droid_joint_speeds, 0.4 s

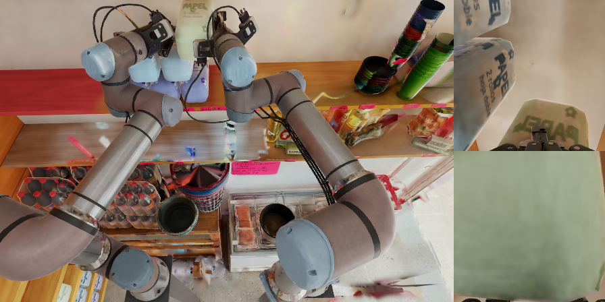R joints 111 -88 85 -163 -100 97, 606 19 659, 96 18 -24, 24 -2 97, 45. L joints 66 -97 94 -164 -94 86, 610 149 661, 85 -48 -22, 24 -2 97, 0. Camera -160 0 1096, 57 0 -82, -2 -100 -1

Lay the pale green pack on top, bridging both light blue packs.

[0.05, 0.06, -0.09, 0.00, -0.06, -0.01, 0.48, 0.07, 0.02, -0.04, 0.00, -0.07, 0.03, 1.00]
